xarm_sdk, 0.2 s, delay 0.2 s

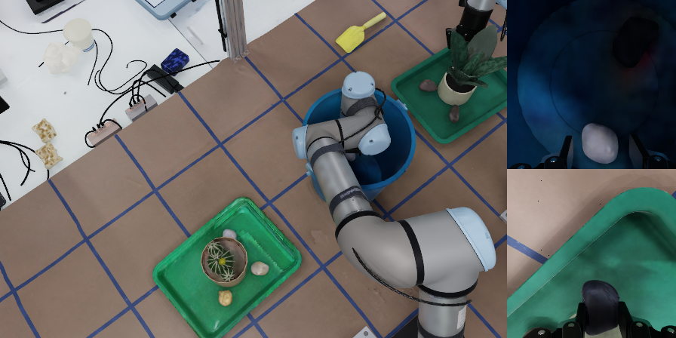R 542 -507 50, -27 33 -90, -77 -64 0, 33. L 516 -30 54, -13 4 -99, 67 74 -6, 54. Camera 158 520 1454, 32 -20 -93, -61 -79 -4
right.set_servo_cartesian([542.4, -506.7, 50.4, -179.9, 25.2, -49.9])
right.set_gripper_position(321)
left.set_servo_cartesian([516.5, -30.2, 54.4, -176.7, -7.1, 137.7])
left.set_gripper_position(522)

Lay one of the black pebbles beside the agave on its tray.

right.set_servo_cartesian([540.7, -504.4, 43.8, -179.9, 25.2, -49.9])
right.set_gripper_position(0)
left.set_servo_cartesian([516.0, -31.2, 47.3, -175.7, -7.6, 137.0])
